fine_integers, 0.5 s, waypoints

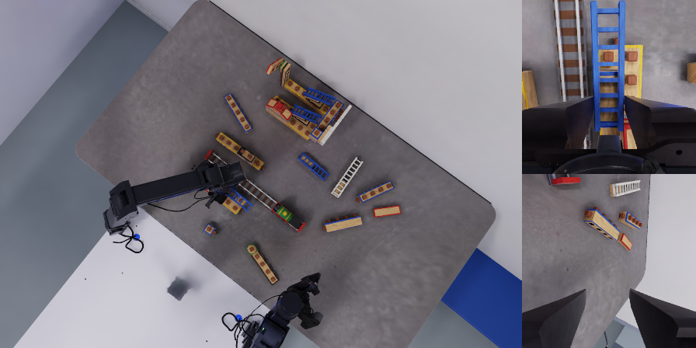R 271 -329 183, 79 -18 -58, 58 -9 81, 46. L 326 60 90, 0 -17 -99, -100 3 0, 31. Camera 296 -116 1526, 10 9 -99, 61 -79 -1
27135,-32860,18282,17654,14583,7120,4568,32631,5983,9012,21049,-21614,1786,3114

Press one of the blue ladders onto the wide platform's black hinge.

27135,-32860,18279,17657,14611,7118,4554,31765,6946,6882,21165,-21619,1077,0
